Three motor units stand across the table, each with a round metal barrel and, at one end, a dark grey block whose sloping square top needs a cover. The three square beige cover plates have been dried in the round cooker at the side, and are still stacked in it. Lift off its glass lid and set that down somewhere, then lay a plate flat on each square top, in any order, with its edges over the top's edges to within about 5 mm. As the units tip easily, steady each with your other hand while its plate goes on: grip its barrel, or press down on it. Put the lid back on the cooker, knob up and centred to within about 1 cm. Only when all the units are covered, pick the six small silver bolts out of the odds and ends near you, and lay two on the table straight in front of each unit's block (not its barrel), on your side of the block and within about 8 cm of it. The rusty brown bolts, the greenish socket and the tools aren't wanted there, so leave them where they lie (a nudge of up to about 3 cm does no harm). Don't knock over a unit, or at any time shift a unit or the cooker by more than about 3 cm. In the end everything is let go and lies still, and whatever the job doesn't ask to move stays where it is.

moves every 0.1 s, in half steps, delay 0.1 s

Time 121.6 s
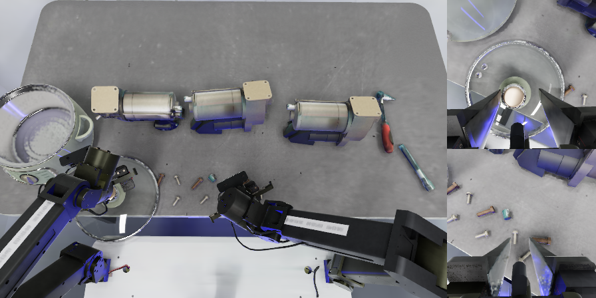C569 R506701300473579555589499545029 L427692300486594529590500543064

R495506495503500503500 L485500488501492502500
R497504495 L486500490501494502500
L489496495
L492494498
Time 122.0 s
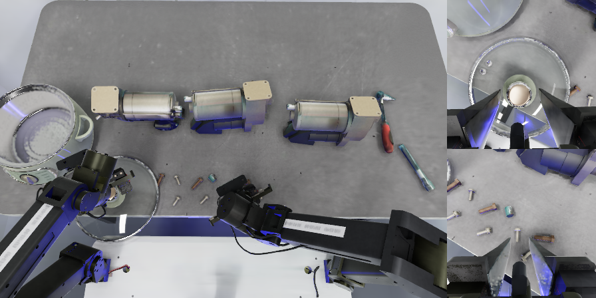C569 R506702298472578556589499546029 L425693298485595528589501546064

L494494498
L494494500
L494494500
L494494500
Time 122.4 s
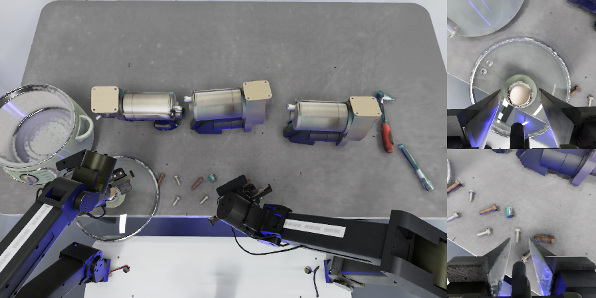C569 R505702299472578556589499545029 L425693298484595528589501546064

L496496501
hold
hold
hold
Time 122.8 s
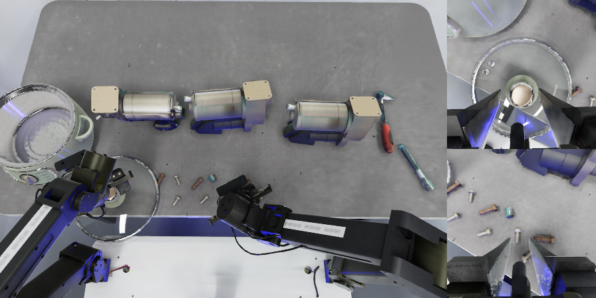C569 R505702299472578556589499545029 L424692298483594528588502547064

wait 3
R491516512500502500500
R479532523500506500500
R481538526 L502506499
R484532521 L504510499
R488528515 L504514499
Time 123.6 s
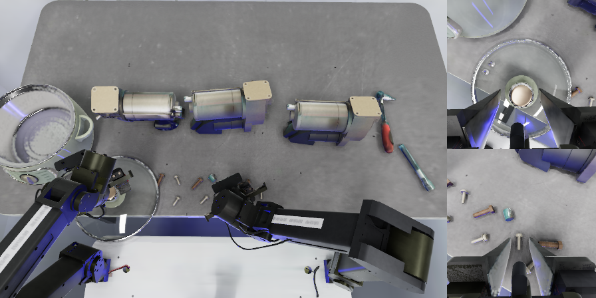C569 R503708302474578557590499543029 L425693298483594529589502547064

R494518509 L502510501
R497506503 L502514501
R501506498 L504520499
R501506496 L504520499
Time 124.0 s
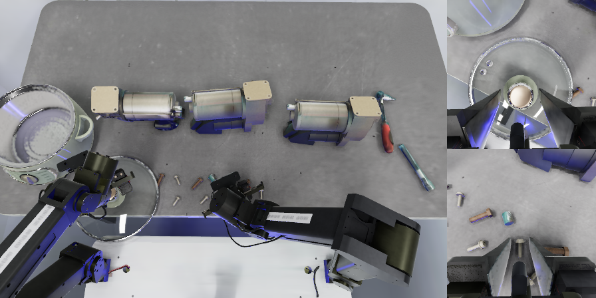C569 R502710304473577558591500541029 L425695298483594529589502546064

R501506498 L504516501
R501506498 L502516501
R501506496 L502518499
R501506496 L500516500
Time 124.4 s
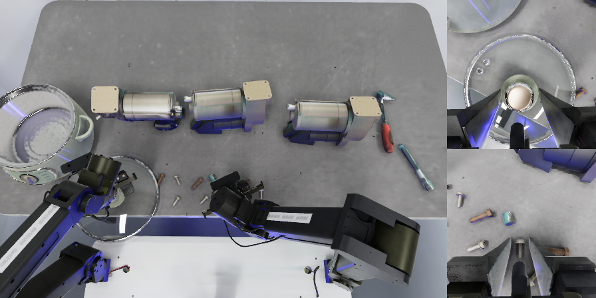C569 R502710304473577558591500542029 L425698298483594529589502546064

R503504497498500499472 L500512500500498500460
R503504497498500499472 L500508500500498500460
R505504497499500498486 L501504498500500500471
R505504497499500498491 L502504499501500498476
